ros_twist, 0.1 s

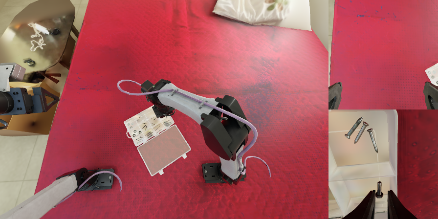R 297 -49 34, -3 -12 -99, 41 -91 9, 13. L 277 360 302, 46 1 -89, 2 -100 0, 90. Camera 108 -32 633, 34 -2 -94, -5 -100 0

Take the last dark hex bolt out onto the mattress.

right_twist: {linear: {x: -0.003, y: 0.004, z: 0.003}, angular: {x: 0.03, y: 0.01, z: -0.01}}
right_gripper: {position: 0.014}
left_twist: {linear: {x: 0.000, y: 0.000, z: 0.000}, angular: {x: 0.00, y: 0.00, z: 0.00}}
left_gripper: {position: 0.090}
